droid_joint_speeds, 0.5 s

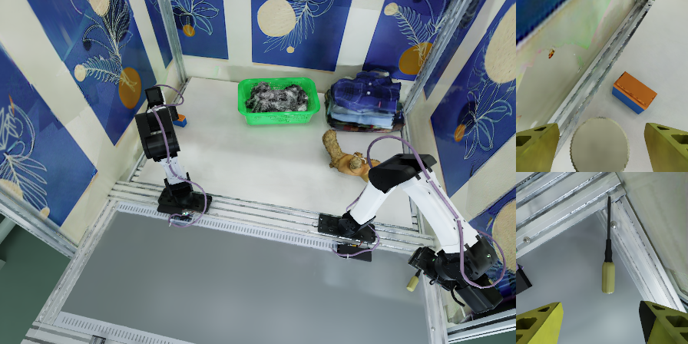R joints -137 92 71 -77 -19 -109, -144 -515 137, 31 -15 -94, -49 -87 -2, 58. L joints 31 76 40 -4 1 0, 324 498 136, 66 38 -65, 51 -86 1, 64. Camera -502 -85 981, 58 12 -81, 20 -98 0

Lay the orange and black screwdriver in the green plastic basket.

[0.00, 0.00, 0.00, 0.00, 0.00, 0.00, 0.39, -0.13, -0.37, 0.28, -0.69, 0.04, 0.04, 0.30]
